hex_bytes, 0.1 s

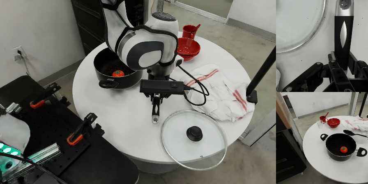R 66 553 430, 0 100 -2, -99 0 11, 24. Camera 628, -1 76 65, 100 2 0

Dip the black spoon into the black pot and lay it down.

80085B6BE7F786481AFF2
